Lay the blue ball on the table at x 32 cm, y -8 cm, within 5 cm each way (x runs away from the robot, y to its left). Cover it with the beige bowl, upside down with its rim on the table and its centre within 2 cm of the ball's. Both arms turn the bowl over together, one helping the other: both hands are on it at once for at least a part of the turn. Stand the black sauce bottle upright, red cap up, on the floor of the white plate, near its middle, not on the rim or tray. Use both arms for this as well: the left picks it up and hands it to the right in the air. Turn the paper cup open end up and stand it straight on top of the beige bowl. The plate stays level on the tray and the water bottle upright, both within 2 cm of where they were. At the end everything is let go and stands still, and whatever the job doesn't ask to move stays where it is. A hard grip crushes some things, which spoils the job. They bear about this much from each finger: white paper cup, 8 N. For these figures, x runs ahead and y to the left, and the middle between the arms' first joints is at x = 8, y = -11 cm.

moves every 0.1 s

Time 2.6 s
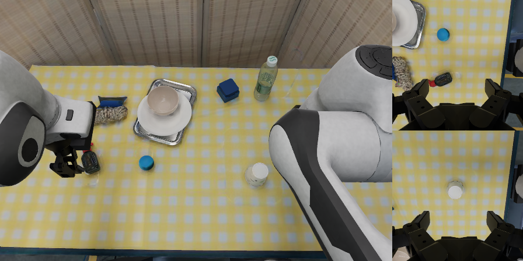C567 R550651298498600500498500400085e551566180 L426650298502600500501500400085e425565180

L506510506500501497495
L513520513500502493495
L517533517500503490500
L519545519499504488500
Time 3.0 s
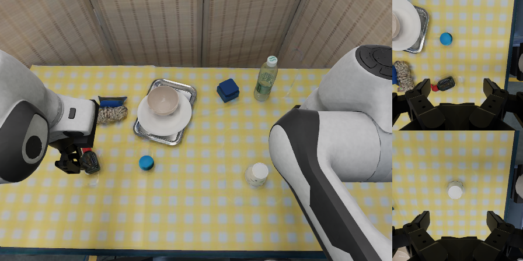C567 R550651298498600500498500400085e551566180 L429654301507600501500501400080e424564183

L519553519498505487500
L514542513498504490500
L513542513498504491500
L513543513499504491500
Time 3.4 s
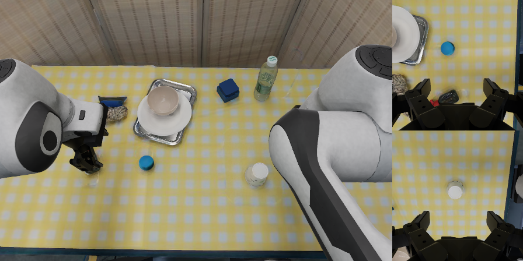C567 R550651298498600500498500400085e551566180 L432665305516599498496499400080e422560194

L514547514500504490500
L511539510500503492500
L510542509499503492500
L511544510500503492500
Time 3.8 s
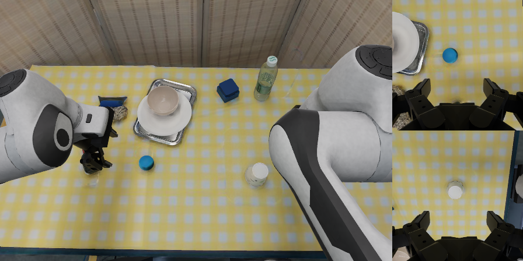C567 R550651298498600500498500400085e551566180 L435676308524597498494499400080e421558205

L512549511500503491500
L509541508500503493500
L509544507499503494500
L509542508500503494500
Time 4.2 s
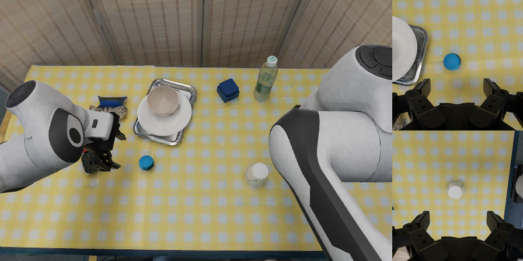C567 R550651298498600500498500400085e551566180 L438687310531595497492499400080e422557216

L509540509500503494500
L508538509500503495500
L505530509500502497500
L504526508
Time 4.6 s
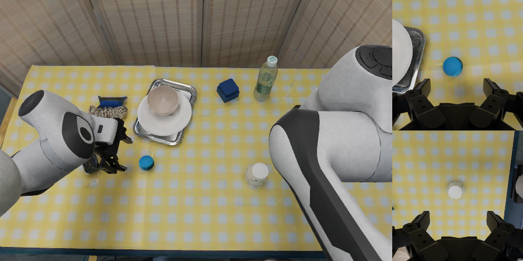C567 R550651298498600500498500400085e551566180 L441695310536593496490500401080e423558226

L504521508
L504519506
L504517505
L504516505
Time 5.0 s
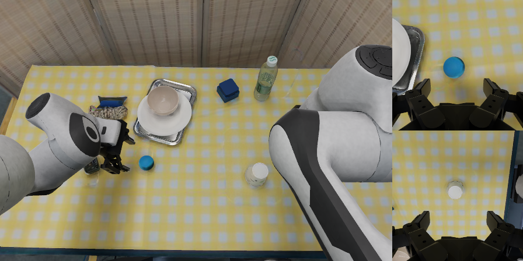C567 R550651298498600500498500400085e551566180 L442700311537593496490500401080e425559231

L504516505
L504516505
L504515504
L503512504
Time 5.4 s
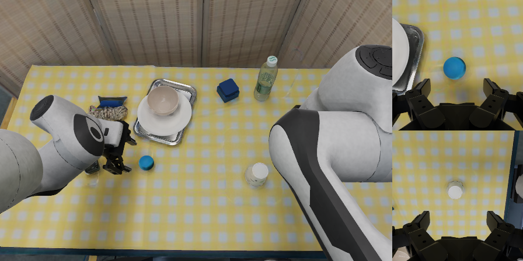C567 R550651298498600500498500400085e551566180 L442703312537593496490500401080e426559234

L502509504
L502507504
L502506503
L502506503
L502506503
L502506503
L502506503
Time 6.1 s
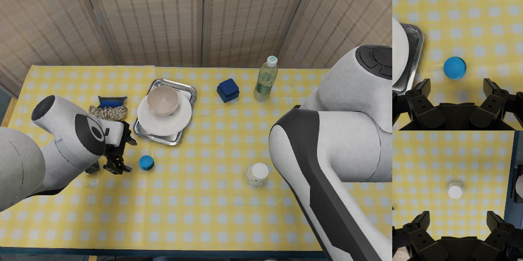C567 R550651298498600500498500400085e551566180 L442703312537593496490500401080e426560235

L502506503
L502506502
L502504501
L501502501
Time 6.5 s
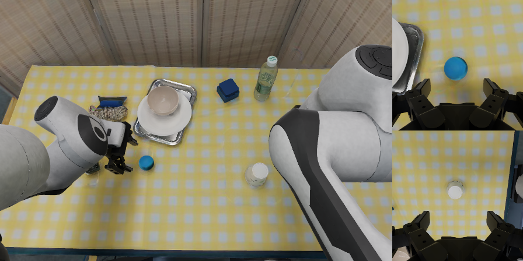C567 R550651298498600500498500400085e551566180 L443705312536593496489500401080e427560237

hold
hold
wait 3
L503506500
L507512500
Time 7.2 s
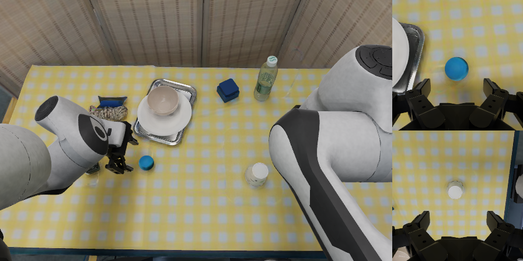C567 R550651298498600500498500400085e551566180 L443705313537593496489500401080e427560238

L512524500
L514531499
L512529499
L509527500
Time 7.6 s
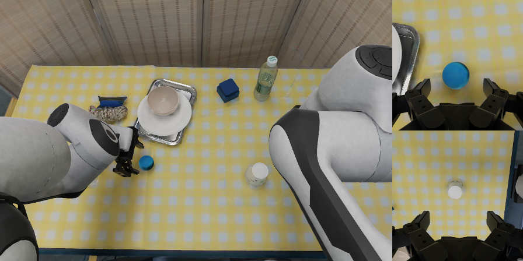C567 R550651298498600500498500400085e551566180 L447712312537593496489500401080e430562243

L507523502
L506519503
L505516503
L505514502
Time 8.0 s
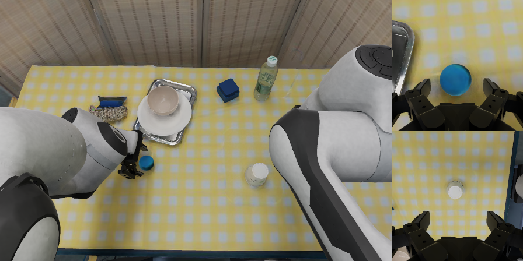C567 R550651298498600500498500400085e551566180 L449718312536593496489500401080e433565249

L503509502
L503508502
L503507502
L504508502
